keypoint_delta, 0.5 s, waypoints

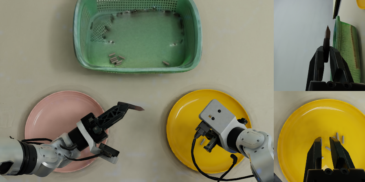R 155 866 187, -45 79 41, 66 -2 75, 14. L -27 820 217, 82 -9 56, 4 99 10, 11. Camera 927, 0 95 30, 100 0 0

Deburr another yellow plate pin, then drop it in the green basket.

R512524483493497496500500502 L500500500499489499500510501
